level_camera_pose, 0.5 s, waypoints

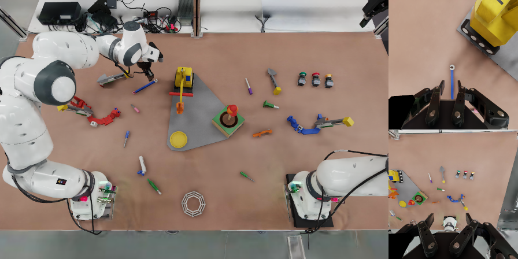R 600 515 554, -2 99 -15, 100 2 2, 84. L -267 982 682, -1 100 0, 56 0 -83, 36. Camera 1058, 0 94 34, 100 0 0
R650629388498599485600502502084 L433746420499600500556500417036

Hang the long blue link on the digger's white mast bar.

L433761421499600499555500417036
